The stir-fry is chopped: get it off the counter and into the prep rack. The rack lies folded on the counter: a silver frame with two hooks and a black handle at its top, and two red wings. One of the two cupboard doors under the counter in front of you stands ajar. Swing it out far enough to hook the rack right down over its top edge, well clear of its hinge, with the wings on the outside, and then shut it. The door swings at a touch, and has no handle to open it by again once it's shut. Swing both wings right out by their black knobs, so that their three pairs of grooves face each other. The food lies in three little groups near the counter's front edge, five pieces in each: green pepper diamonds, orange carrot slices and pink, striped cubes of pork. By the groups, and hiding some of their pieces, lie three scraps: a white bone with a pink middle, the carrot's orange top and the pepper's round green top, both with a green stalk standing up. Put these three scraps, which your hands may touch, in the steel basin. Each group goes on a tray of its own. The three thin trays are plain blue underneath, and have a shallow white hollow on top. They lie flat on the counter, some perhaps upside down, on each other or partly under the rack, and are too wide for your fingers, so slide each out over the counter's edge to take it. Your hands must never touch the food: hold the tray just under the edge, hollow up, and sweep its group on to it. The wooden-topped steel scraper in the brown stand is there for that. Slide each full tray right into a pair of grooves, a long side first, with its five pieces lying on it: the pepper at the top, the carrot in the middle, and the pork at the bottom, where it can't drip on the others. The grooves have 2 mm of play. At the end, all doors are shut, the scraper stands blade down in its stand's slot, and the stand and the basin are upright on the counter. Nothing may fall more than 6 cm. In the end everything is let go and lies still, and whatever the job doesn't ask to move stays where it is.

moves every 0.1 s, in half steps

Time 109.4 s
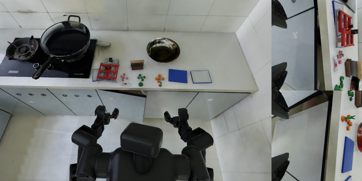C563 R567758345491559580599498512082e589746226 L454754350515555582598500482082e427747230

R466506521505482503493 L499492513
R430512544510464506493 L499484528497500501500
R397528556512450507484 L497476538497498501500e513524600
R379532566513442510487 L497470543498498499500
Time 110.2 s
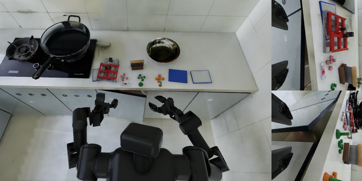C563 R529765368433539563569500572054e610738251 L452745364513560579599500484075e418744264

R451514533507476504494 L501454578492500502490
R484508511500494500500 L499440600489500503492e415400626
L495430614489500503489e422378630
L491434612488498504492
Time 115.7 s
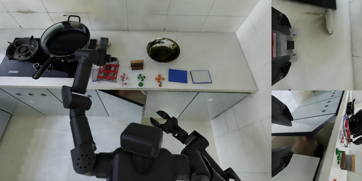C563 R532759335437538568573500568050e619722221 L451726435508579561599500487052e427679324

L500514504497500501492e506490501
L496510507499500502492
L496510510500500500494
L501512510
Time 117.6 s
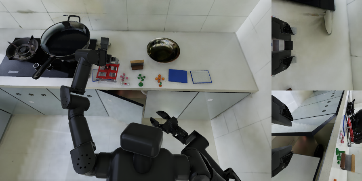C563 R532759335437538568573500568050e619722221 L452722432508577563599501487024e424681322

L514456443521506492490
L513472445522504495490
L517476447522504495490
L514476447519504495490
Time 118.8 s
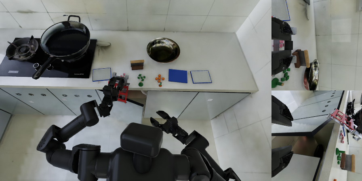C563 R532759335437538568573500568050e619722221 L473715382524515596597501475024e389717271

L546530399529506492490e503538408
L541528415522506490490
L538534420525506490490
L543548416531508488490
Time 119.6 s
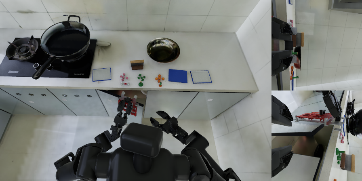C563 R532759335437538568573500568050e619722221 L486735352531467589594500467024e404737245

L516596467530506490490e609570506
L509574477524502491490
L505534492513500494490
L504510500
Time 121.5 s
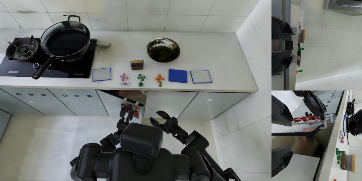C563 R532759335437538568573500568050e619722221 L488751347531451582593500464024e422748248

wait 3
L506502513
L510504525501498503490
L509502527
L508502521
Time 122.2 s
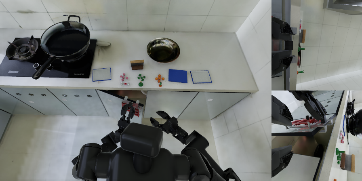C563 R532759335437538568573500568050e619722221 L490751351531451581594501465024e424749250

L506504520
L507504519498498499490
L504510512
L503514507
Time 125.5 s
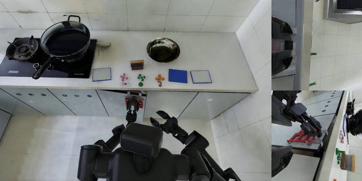C563 R532759335437538568573500568050e619722221 L496761369511447584599500488024e450751272

L512500545500484500490
L509500527500492500490
L507500516500496500490
L506500513500496500490
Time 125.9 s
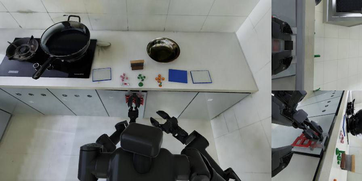C563 R532759335437538568573500568050e619722221 L497761374505447585600500494024e456748280

L506500513500494500490
L506500513e518484532
L505500508e509488524
L505500503
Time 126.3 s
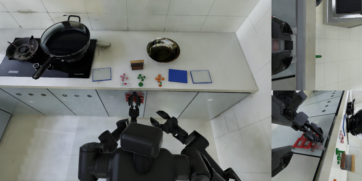C563 R532759335437538568573500568050e619722221 L497761377502447585600500497024e459746284

L504500498
L504500498
L504500498
L504500498
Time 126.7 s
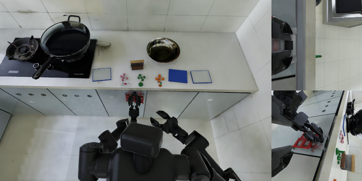C563 R532759335437538568573500568050e619722221 L498761377503447585600501497024e459746284

L504500498
L502500497
hold
hold
hold
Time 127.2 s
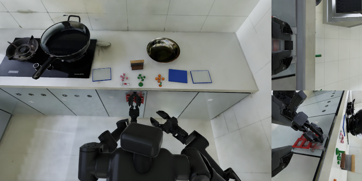C563 R532759335437538568573500568050e619722221 L498761376503447585600500497024e459746284

hold
L499500502
L500500504
R491508511511500493500 L500500504500498500521
R481514519522500483500 L501500503500498500521
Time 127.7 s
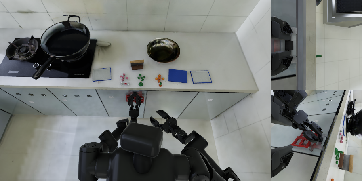C563 R531759336439536571573492567050e618723222 L498762377503448585600501497031e458746284

R464526527532500475494 L500500477500500500518
R456530536541500469494 L500500455501500498508
R449536537544500464491 L469510436e430526435
R446536537545500462494 L452510433e423520438
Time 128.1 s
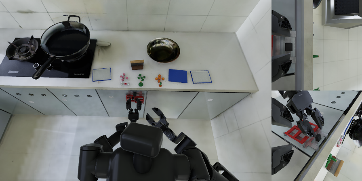C563 R526764344448528580569458560045e615730228 L496762370502447585600500498044e451750276

R446538537541502460492 L425512439492498514500
R450540539538504458494 L409514446484496525500
R451538538536506457494 L385514462476492539500
R451538538537508455500 L389508474471492550500
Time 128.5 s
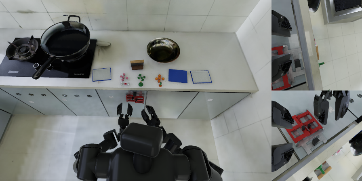C563 R517770352458517589552424539037e605741238 L480765360509457590598518499044e425749258

R451538538535508451495 L386504479468490555494
R452540539532510449500 L389504478468490555494
R455536538531512451500 L390504476467492557493
R455538538531514451500 L389502478467492557500
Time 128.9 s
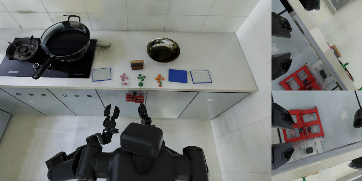C563 R509776361470507595522403514033e589749247 L457767357514485598583556496038e395729246

R464532532524512458500 L406500481474492550500
R471528524517508468500 L422500485478494543500e442402511
R487516513509504482500 L459500491486498522500
R495508504501502494500 L488496497496500507500
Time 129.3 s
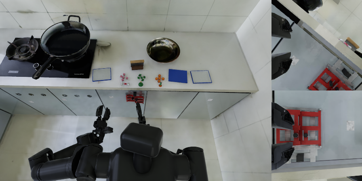C563 R504781365477500597500400500032e576753254 L441768354512505599563577489036e382710247

hold
hold
L502496501
L502496501
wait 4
R496500514500498500500
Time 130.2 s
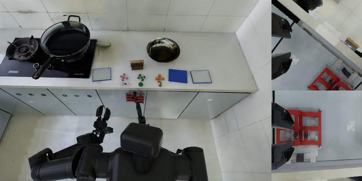C563 R503781365477500597500400500032e576753254 L441768354512506599563577488036e382710247

R491502525502496501500
R492500528
R498500522500498500500
R498498518500498500493e505496522
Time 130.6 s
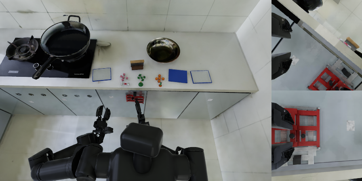C563 R502781370475500597500400500032e575752258 L441768354511505599563577489036e382710247

R499500516500498500493
R499498513501500498495
R497500512
R494500513
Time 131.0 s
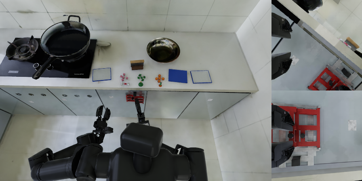C563 R501781373475500597500400500027e575752260 L441768354511505599563577489036e382710247

R498500511
R499500506500498500479
R501500503500500500479e505498510
R503502502500500500484
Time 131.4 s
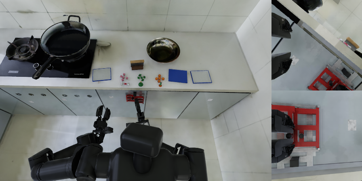C563 R501781374474500597500400500014e575752262 L441768354511505599563577489036e382710247

R502500501500500500492
R503500502500500500492
R503500502500500500492
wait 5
R504500493500488500490
R506500487500474500490
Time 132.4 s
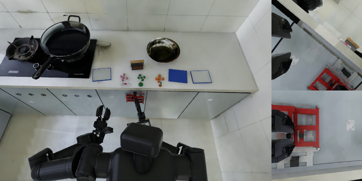C563 R501781374471500596500400500014e577751263 L441768354511505599563577489036e382710247

R508500479500462500490
R509500475500454500490
R511500474500450500490
R513500475501452498490
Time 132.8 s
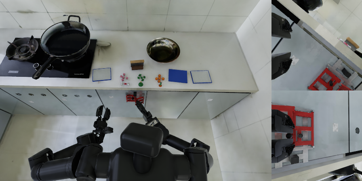C563 R502781369443499582501400500014e597744266 L441768354511505599563577489036e382710247

R515500479501452498490
R515500479501450498490
R515500483501458498490
R514500490501466498490
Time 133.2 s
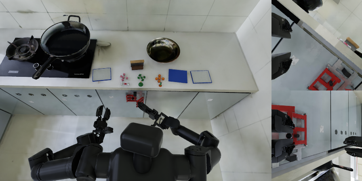C563 R505781364419500559500400500014e608734275 L441768354511505599563577489036e382710247

R506500494500482500514
R503500499500494500512
R500500500500500500510
R497502498
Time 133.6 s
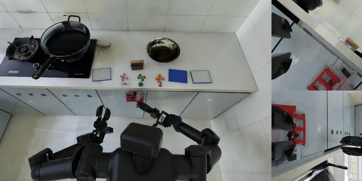C563 R506781364415500553500400500024e609732277 L441768354511505599563577489036e382710247

R498502496
R498502496
R498502496
R498502496500510500500
R498502499500520500500
R495502492499532502500
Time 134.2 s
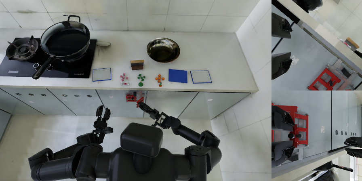C563 R507781365422500562499400499024e608734274 L441768354511505599563577489036e382710247

R496500495499540502500
R491498488498534503500
R492498490500528504500
R498498496499516502481
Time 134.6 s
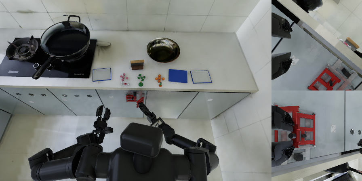C563 R507781365437500578500400500022e605739266 L441768354511505599563577489036e382710247

R494500494499504502481
R500498500500500500486
R500500500500500500492
R500500500500500500492
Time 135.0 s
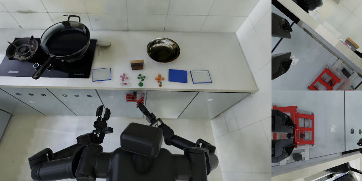C563 R507781364438500579500400500014e604740265 L441768354511505599563577489036e382710247

R500500500500500500492
R506500494500484500490
R512500491500468500490
R528500494502456497490
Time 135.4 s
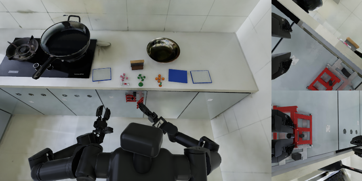C563 R508781362427500568501400500014e608735269 L441768354511505599563577489036e382710247

R529500492501448498490
R532500494501444498490
R532500498501446498490
R529500506501446498490
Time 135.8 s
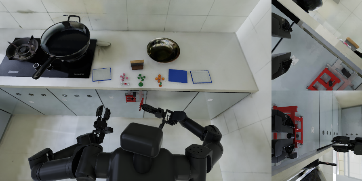C563 R513781359406499534501400500014e608727285 L441768354511505599563577489036e382710247

R525500509501446498490
R524500515501454498490
R524502515499462497490
R515502514499480497490
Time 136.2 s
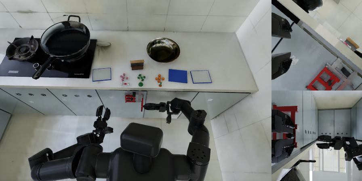C563 R517780359400498502502400500014e589722305 L441768354511505599563577489036e382710247

R509504512500496496490
R507504504
hold
hold
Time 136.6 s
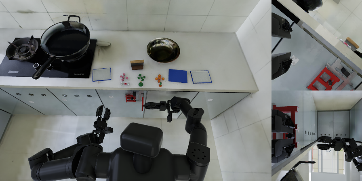C563 R517781360400500502500400500014e586721307 L441768354511505599563577489036e382710247

R501500498500500500514
R501500498500500500514
R501500498500500500512
R498502499500500500506
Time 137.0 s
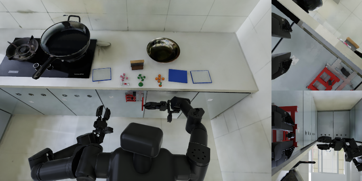C563 R518781360400500502500400500026e586721307 L441768354511505599563577489036e382710247

hold
hold
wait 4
R522500499
R543498499
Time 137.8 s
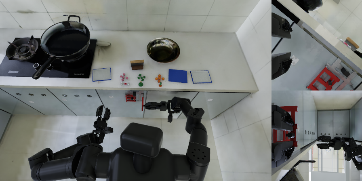C563 R520780360400499502501400499027e588721306 L441768354511505599563577489036e382710247

R545492500490508496500
R534480502482516496500
R518466497479516499500 L534508509500494512500
R503462492480516502500 L568516519501488524500
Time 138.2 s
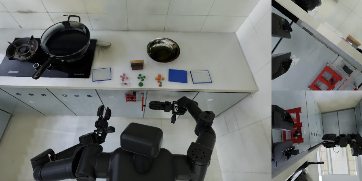C563 R526777361401503513499401512027e601719300 L444769355508506600558581491036e387716247

R503462492478518501500 L605520525502484532500
R504466490478518501500 L619524532500482538500
R504464490479518499500 L633524533501482540500
R502464489478518498500 L633524533500482542500
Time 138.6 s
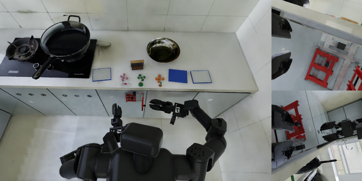C563 R527771361404506526500403525027e613718290 L463774360494506600536593497036e407740250

R504462490475520499500 L634526534500482542500
R500464488475520499500 L634524534501482543500
R503450488468528499500 L619522529502486539500
R504436486458538500500 L602516526501488533500
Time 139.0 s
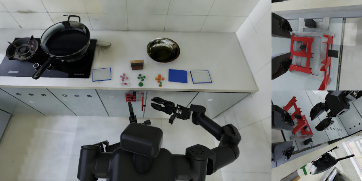C563 R531762363412517545508412548027e626710276 L490780367479502598505600500036e445752266

R500438481461534502500 L553510517500492519500
R490446478469526504500 L520500505
R497450489471528508500 L496504500
R503450495471532508500 L496504500e501502487
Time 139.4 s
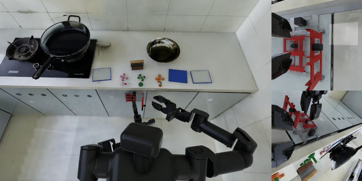C563 R532753362425527560525427564027e634699267 L495780369477500597500600500036e454752269

R507450507468538513505 L496502500e502504485
R509444515464544516505 L498506496
R515442526466548517505 L498506496
R514438530470546519500 L499506497
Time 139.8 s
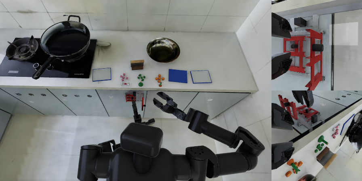C563 R537745366444538574555450567032e635695267 L494780369476500597500600500036e455752267

R516442536472548523500 L499506497
R518440539476550523500 L499504497
R518440539478550524500 L498504496
R520440540479550527500 L498504496
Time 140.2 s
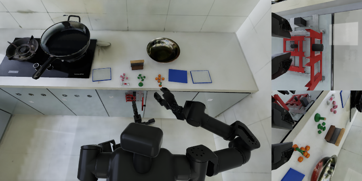C563 R541736372467547582584476548032e632698275 L495780369476500597500600500036e455752267

R525442544479552527500e462538557 L498504496
R526446542477552526500e458540561 L498506496e502502485
R520454536481544523500 L498506496e503504483
R519460533486536519500 L499506497
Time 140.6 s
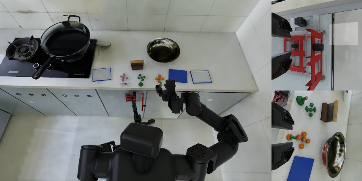C563 R545728378485555582597495522032e625704285 L494780368477500597500600500036e455752266

R511476521494520510500
R503486511498506503500
R499496502
hold
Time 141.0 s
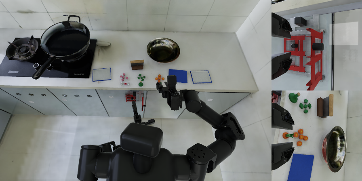C563 R546725381489558581599500513032e623704289 L494780368476500597500600500036e455752266

hold
hold
L495502516500502500495
L490502527500502500495
L488498528
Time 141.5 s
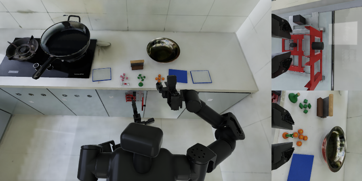C563 R546725381489558581599500513032e623704289 L494781371477500597500600500033e455752267

L491498523
L494500522
L492500521
L493498515
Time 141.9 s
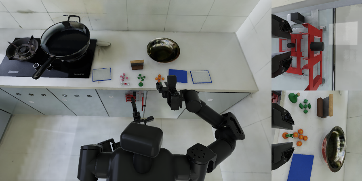C563 R546725381489558581599500513032e623704289 L493781375477500597500600500032e455752269

L494500513502500501495
L493500515502500501495
L492498516
L495496516
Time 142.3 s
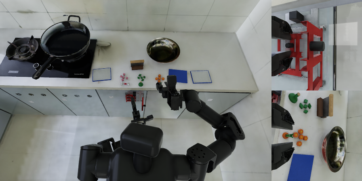C563 R546725381489558581599500513032e623704289 L492781377477499597500600501027e455751270

L496500510500498500479
L497500505500498500479
L499498502500500500485
L499500502500500500493
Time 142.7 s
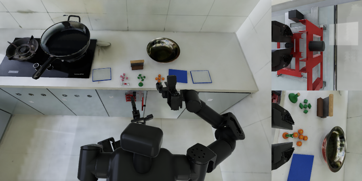C563 R546725381489558581599500513032e623704289 L492781378477500597500600500014e455751271

L499500502500500500493
L499500502500500500493
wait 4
L498498496500514500490
L496500491500526500490
L493500484502540501490
L491500480500546500490
